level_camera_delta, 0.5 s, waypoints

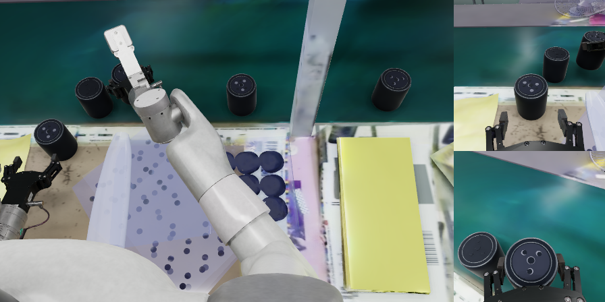R -265 743 583, -44 50 75, 86 0 51, 69. L -432 740 370, -4 36 93, 100 0 5, 70. Camera 853, -5 89 46, 100 5 0

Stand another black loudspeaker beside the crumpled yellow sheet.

R607498444500507499482 L500500500500500500501
